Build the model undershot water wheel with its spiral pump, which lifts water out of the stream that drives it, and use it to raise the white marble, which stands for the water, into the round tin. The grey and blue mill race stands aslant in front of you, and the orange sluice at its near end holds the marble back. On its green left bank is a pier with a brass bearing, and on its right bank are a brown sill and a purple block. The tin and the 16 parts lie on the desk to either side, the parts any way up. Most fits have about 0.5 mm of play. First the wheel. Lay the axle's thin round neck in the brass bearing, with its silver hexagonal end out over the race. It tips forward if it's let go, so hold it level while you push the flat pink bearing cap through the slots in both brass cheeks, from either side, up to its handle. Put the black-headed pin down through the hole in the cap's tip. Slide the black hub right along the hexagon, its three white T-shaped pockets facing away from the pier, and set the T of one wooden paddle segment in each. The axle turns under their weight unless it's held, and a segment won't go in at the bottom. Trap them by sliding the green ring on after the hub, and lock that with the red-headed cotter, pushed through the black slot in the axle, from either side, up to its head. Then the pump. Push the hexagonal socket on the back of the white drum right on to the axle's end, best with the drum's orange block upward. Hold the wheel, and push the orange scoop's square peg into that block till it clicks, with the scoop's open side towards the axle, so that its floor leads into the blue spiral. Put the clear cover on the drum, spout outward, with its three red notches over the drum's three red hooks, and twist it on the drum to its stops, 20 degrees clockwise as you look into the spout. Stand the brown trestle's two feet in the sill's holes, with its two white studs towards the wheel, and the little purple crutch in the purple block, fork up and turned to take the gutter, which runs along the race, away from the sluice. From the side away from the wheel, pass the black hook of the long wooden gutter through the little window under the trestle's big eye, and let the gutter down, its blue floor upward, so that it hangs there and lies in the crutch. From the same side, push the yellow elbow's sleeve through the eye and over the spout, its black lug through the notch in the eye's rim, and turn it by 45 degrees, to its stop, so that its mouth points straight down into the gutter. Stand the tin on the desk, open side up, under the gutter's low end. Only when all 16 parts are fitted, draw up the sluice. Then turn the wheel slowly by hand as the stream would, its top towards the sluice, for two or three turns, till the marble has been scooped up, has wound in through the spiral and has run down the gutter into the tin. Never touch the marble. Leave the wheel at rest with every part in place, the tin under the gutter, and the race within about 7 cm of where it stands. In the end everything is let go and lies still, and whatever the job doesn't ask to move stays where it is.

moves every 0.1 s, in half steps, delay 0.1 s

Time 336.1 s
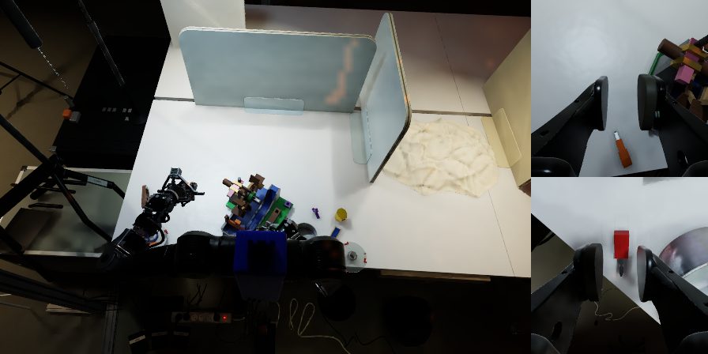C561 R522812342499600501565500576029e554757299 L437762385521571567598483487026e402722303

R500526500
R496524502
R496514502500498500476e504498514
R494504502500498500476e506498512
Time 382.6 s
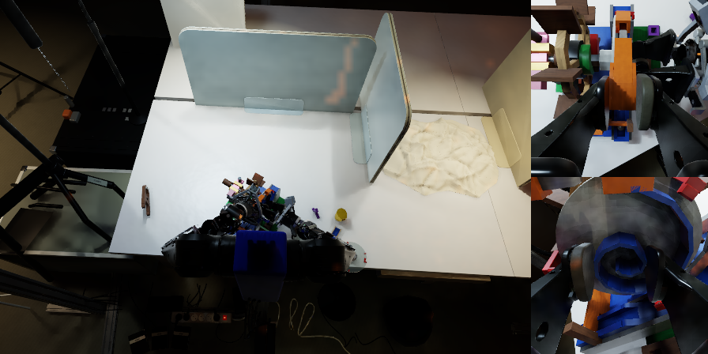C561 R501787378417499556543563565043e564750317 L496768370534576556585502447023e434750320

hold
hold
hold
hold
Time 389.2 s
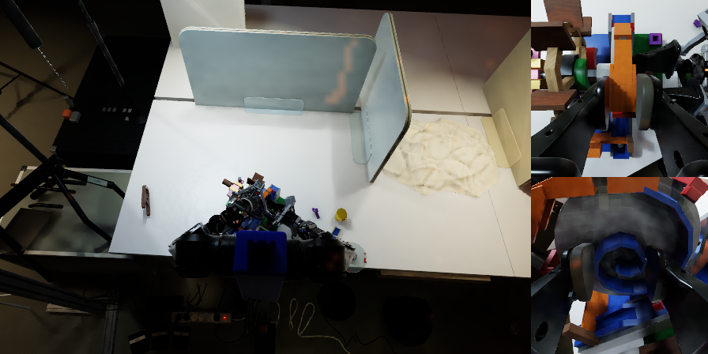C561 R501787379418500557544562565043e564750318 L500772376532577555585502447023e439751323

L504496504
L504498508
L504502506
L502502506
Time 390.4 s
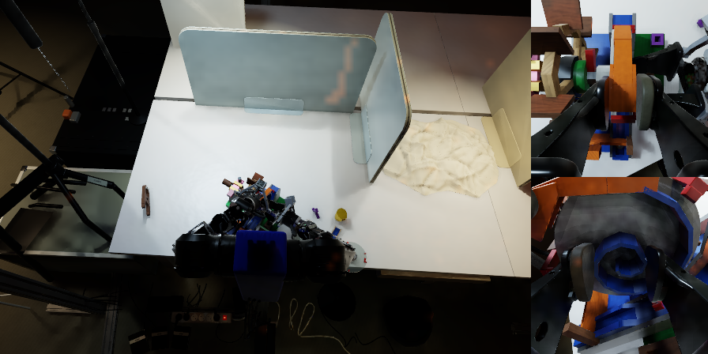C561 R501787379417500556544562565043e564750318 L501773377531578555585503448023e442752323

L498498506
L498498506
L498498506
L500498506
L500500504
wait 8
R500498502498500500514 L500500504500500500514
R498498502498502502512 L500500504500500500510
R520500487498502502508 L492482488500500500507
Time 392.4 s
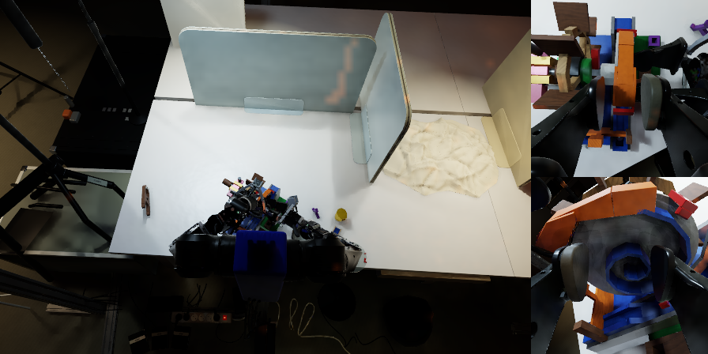C561 R505783376417503556546562564054e571746316 L497767375532576556587500450032e438751322

R610454493474506447500 L370496516500476494500
R618454492472508445500 L364500518498474494500
R622460490470510447500 L364498516498474494500
R628476484466510447500 L364500516498474496500
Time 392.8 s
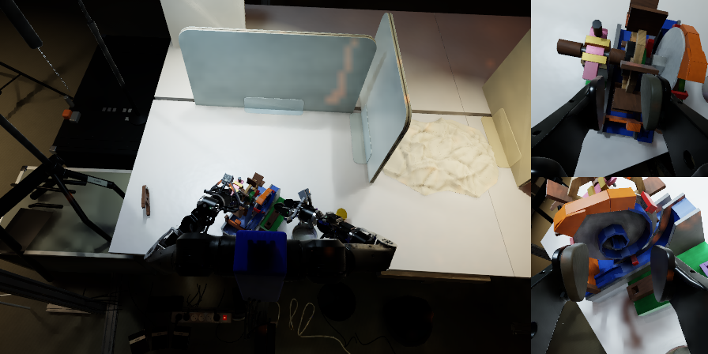C561 R521776373425540553566553553054e591730313 L475764379530573561593492464032e423745313

R631486480464512449500 L364502516498476496500
R635496474462516451500e539428471 L366502516498476494500
R635498468461518455500e529440469 L368500514496476494500
R631500456457520459500 L390502509496480496500
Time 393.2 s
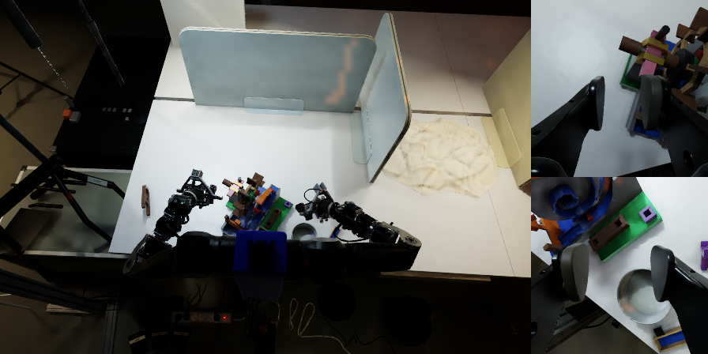C561 R542773370447573544584538538054e600716310 L451762384526570566596485478032e413738304

R630506442451520462500 L410502507498484498500
R626512438453522463500 L452504501496490500500
R622518438455524465500 L480504497
R610544433453524471500 L498502496
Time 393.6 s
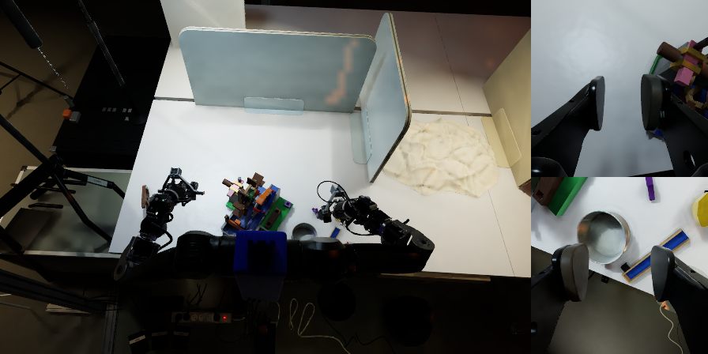C561 R565776359475595520596522517054e603708307 L437762386521570568598482489032e409734300

R598564429453526475500 L500502496
R584582429457526479500e490538494 L500502496
R568592430460524485500e484556494 L500500496
R556602424460524489500
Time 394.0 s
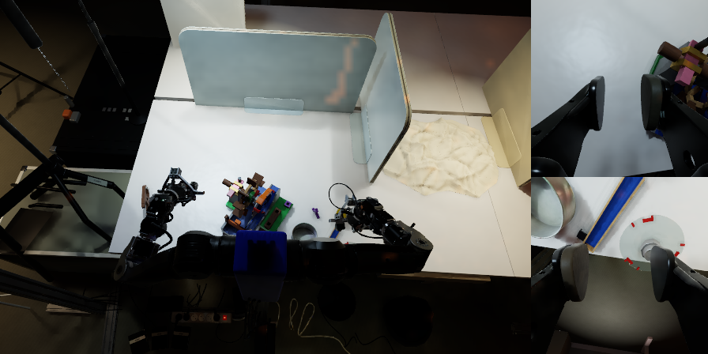C561 R581789350491600499600509500054e602712308 L437763385520571568598483489032e409734300

R552604420458524489500
R544584433466520491500
R536568443472516493500
R525536459482510497500e482534493
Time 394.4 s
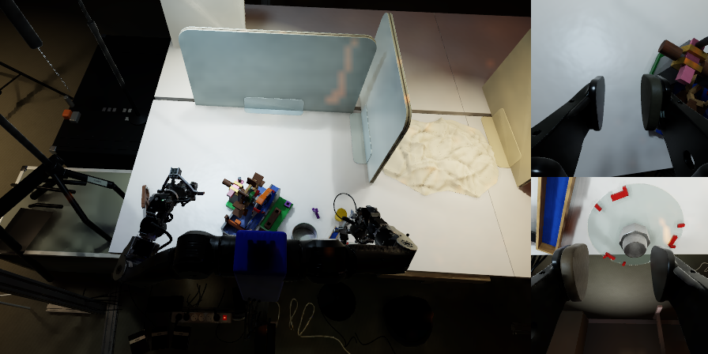C561 R588806341496598481599502489054e597722309 L437762385520571567598483488032e409733301

R515514472490508498500e492520488
R507502482494508500500
R509500478494506500500
R511500482494506500500
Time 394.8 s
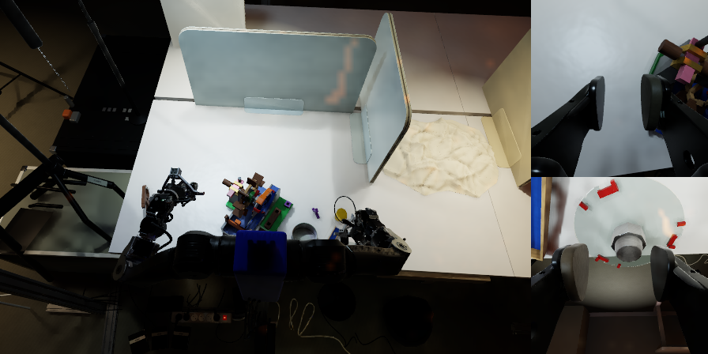C561 R588808340496597478599501489054e595725309 L437762385520571567598483488032e409733301

R513500482494506500500
R512498486496504498500
R508498492
R506498496
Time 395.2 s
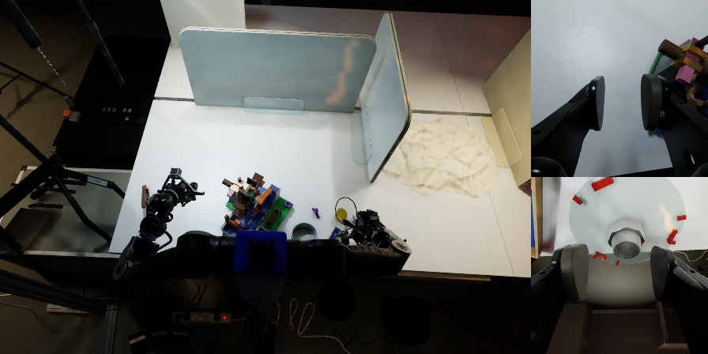C561 R589808338496597476599501487054e595725309 L437763385520571567598483488032e409733301

hold
hold
R502516492
R504534486500502498500
R501540482
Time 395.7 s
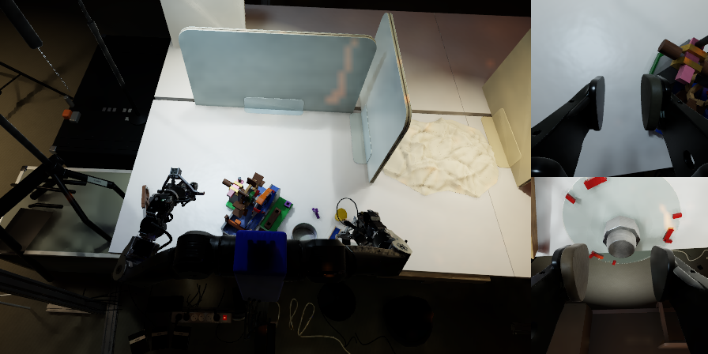C561 R591809337497597476599500486054e595726308 L437763385520571567598483488032e409733301

R496536484
R496532486e482530493
R496530486e480530491
R488520490498502500469
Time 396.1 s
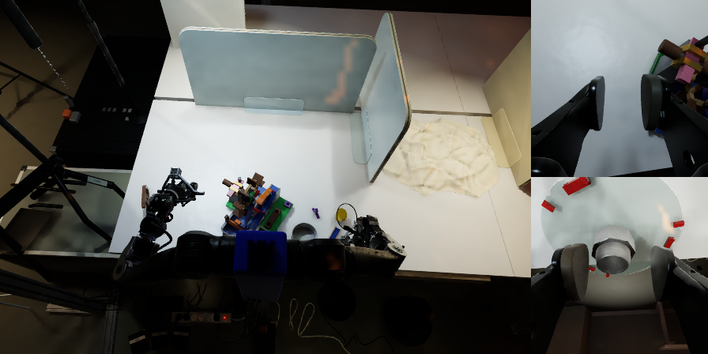C561 R591816335498597476599499486054e593730308 L437763385520571567598483488032e409733301

R490512494498500500469
R496504500500500500481
R496504500500500500485
R496504500500500500485
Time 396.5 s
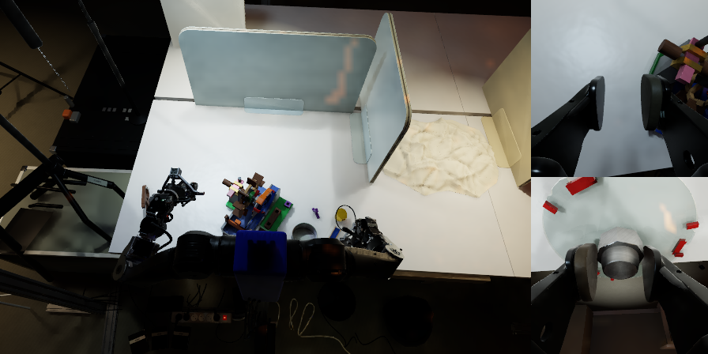C561 R591816334497597475599499485038e592731307 L437763385520571567598483488032e409733300

R496504500500500500485
R496504500
R496504500
R496504500
R496504500
R496504500
R496502500
R496502500
R496502502
R496504500
R496504500
R496502500
R496478504 L510504494506510510487
R496454506504498500490 L520508489513520518487
R499430524514488498490 L533514481519532527492
R511418542524482489490 L539518477523536535500
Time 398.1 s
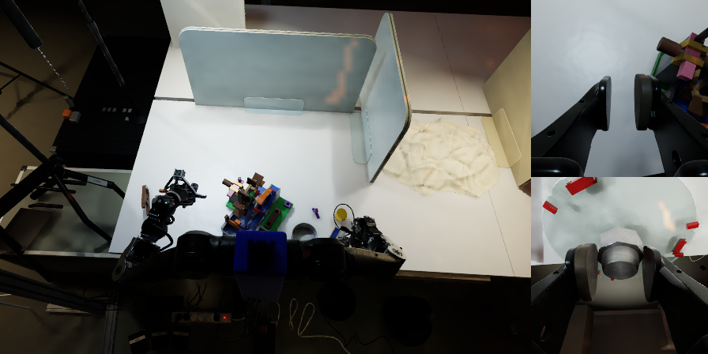C561 R588812335498597477599499486038e594729306 L439763385520568570598493479020e409733299

R504412564538472487490 L547522473523540537500
R496412578546466485490 L549524470523542537500
R483424583548462487490e518466485 L547522473523542537500
R474438581548460489490 L547522473521540537500
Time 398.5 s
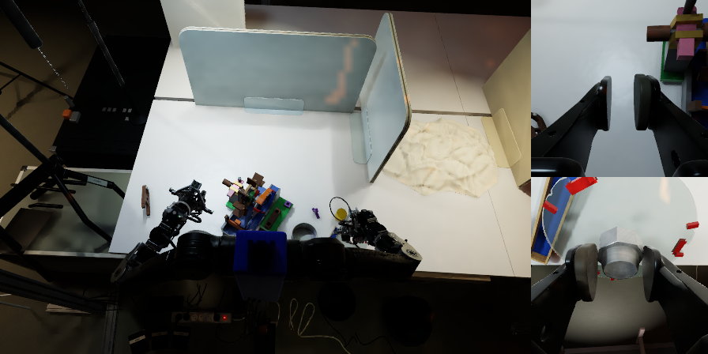C561 R587796350510599509599490507038e599720303 L447766381522559577583530453020e409732296

R456460577546460495490 L547520473521540535500
R448474574544460497490 L549520472523540535500
R432486570544460501490 L547520473523540535500
R416494563542458505490 L549522470521542535500
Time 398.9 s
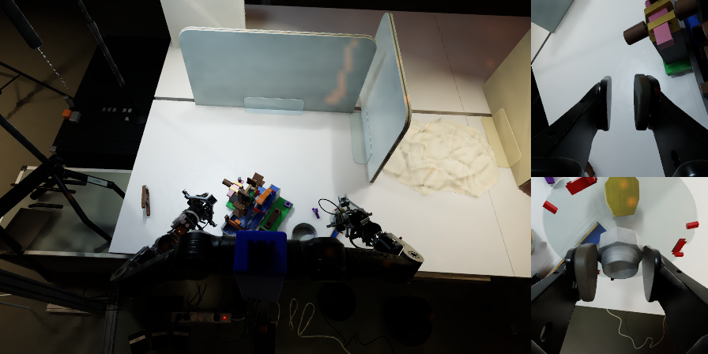C561 R580790364509591540595480525038e599720302 L454769377526553581559557443020e409732294

R406498553540456509490 L547520473521542535500
R401498545540456509490 L547520475523540535500
R397500537540456511490 L545520477523538537500
R395502529536456513490 L547520477523540537500
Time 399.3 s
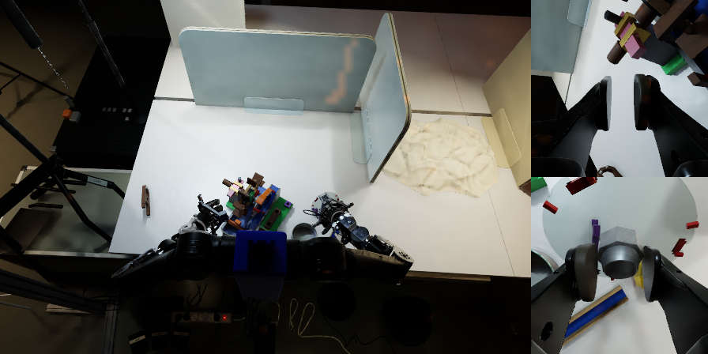C561 R559789376485571569583472547038e594728303 L464772372536547581519581444020e409733295

R392504515534456515490 L549518476523540535500
R390504507536456515490 L547518479523540535500
R388506495535454519490 L541516483519534529500
R388508487531454519490 L532512487515526524500
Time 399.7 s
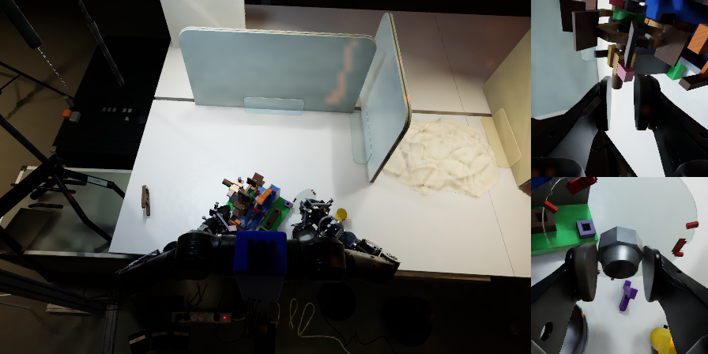C561 R541789378460551576571466561038e589735304 L471775368544545578487589456020e410734296

R389510479531454519490 L520506493508514512500
R389506477533454521490 L510502498502506502500
R407504481527462517490 L504502502
R426502486520470513490
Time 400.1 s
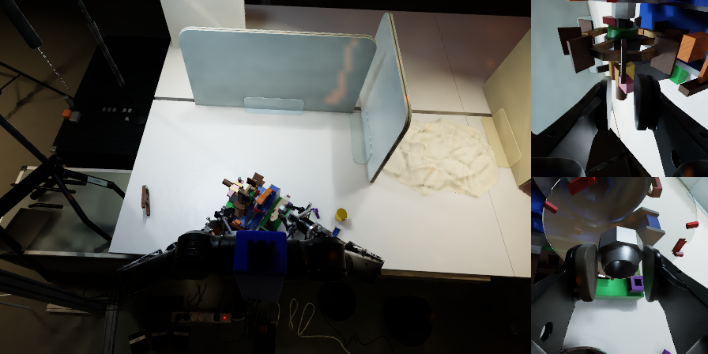C561 R517791372429526565552458574038e581743306 L474776366547545576476589462020e410734298

R462498499512486508490
R488496508504496504490
R502494510
R504494508
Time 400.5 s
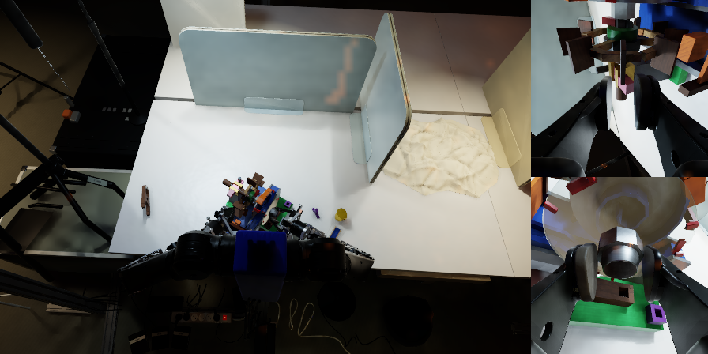C561 R512792371424521561549457576038e577746308 L474776367547545576476589462020e410735298

R504494506
R502494506
R504496506
R504498504
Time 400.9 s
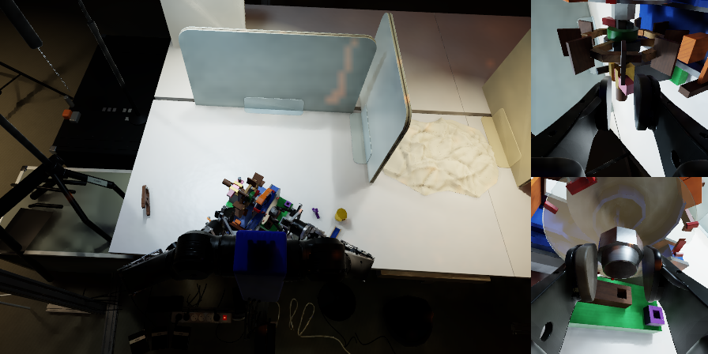C561 R512791371423520561549457576038e577746309 L474776367548545576476589462020e410735298

hold
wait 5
L508508514
L517518527502498500500
L519518533
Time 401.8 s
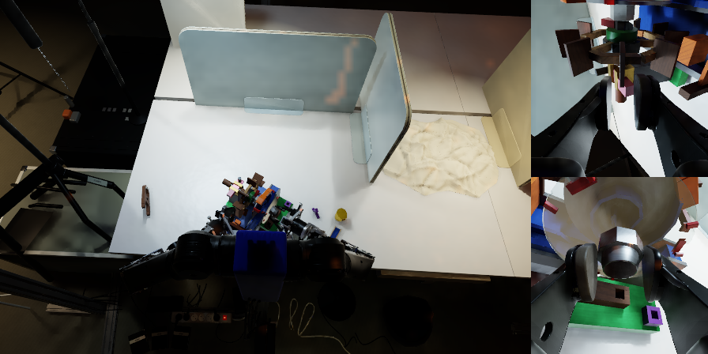C561 R512791372423520561549456576038e577745309 L475778368547545576476589462020e411736299

L519514529
L517510525
L515510524
L508506516500500500481
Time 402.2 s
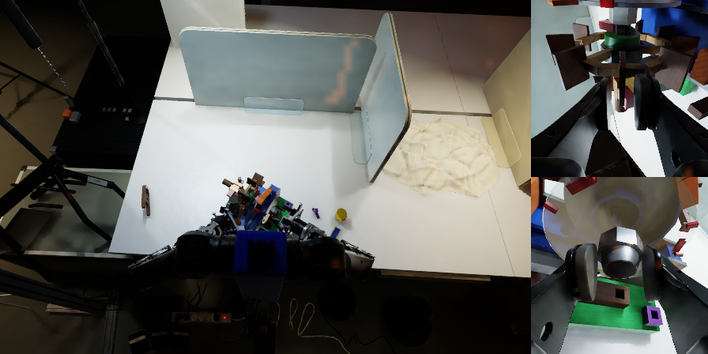C561 R512791372423520561549457576038e577745309 L479781374547544577477590463020e416740302

L502502508500500500481
L500500502500500500492
hold
hold
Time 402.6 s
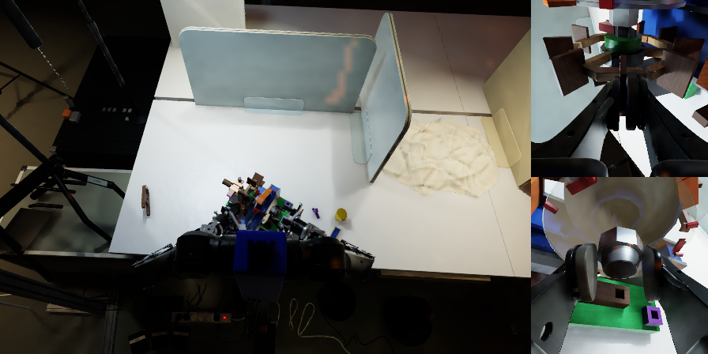C561 R512791372423520561549456576038e577745309 L479781374547544577476590463005e417741303

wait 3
R494500504
R490498510502500498490
R486498514
R484496514
R486496508
R492498504
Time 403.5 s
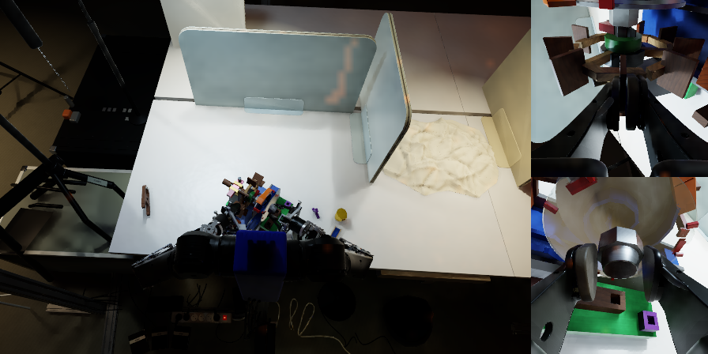C561 R511790374424520562549455575038e576746310 L479781374547544577476590463005e417741303

R494500500
R494500500
R494502500
R494502500
hold
